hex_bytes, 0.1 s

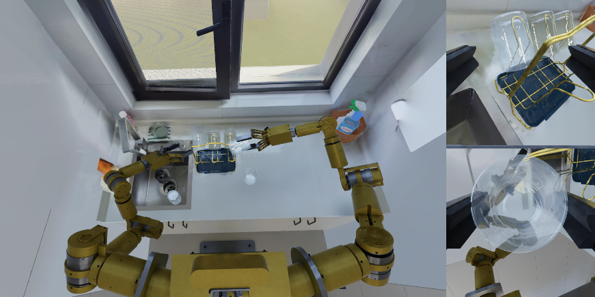R 60 909 480, -94 33 -6, 34 94 -9, 66. L -208 1024 523, 67 45 59, 74 -37 -56, 89. Camera 1189, -2 89 45, 100 2 0

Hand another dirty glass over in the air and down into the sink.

88F76C8E48E980889DB9B8B38EC8167448D47EB00B
